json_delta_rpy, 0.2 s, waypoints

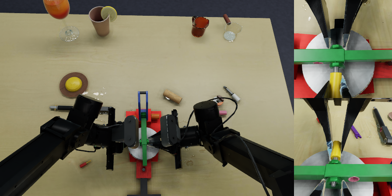R 343 -27 46, -2 94 -34, 100 1 -1, 18. L 342 34 51, 5 -69 -72, -100 -1 -6, 13. Camera 158 -11 746, 42 0 -91, -1 -100 0

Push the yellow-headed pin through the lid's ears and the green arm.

{"right": {"rotation": {"roll": 0.0, "pitch": 0.0, "yaw": 0.3}, "grip": 0.00}, "left": {"position": {"x": -0.1, "y": -14.0, "z": 0.0}, "rotation": {"roll": -0.3, "pitch": -4.3, "yaw": -1.0}, "grip": 0.00}}
